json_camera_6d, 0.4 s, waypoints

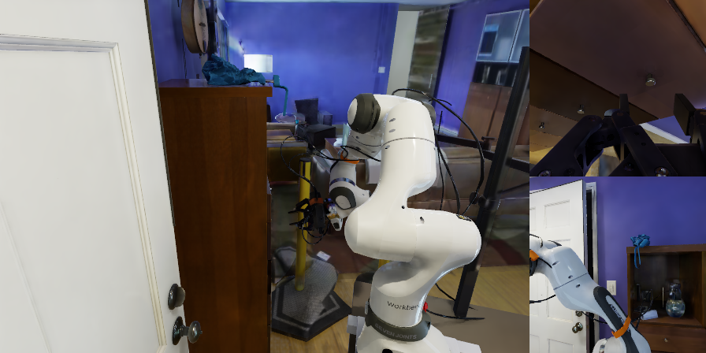R 116 179 1331, -81 27 51, -9 -93 36, 45. Camera 102, 0 -93 -37
{"arm": {"position": [0.116, 0.179, 1.331], "rotation": [-0.577, -0.248, -0.778, -0.085, -0.929, 0.360], "gripper": 0.045}}

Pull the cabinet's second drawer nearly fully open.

{"arm": {"position": [0.091, 0.176, 1.371], "rotation": [-0.583, -0.284, -0.761, -0.051, -0.922, 0.383], "gripper": 0.045}}
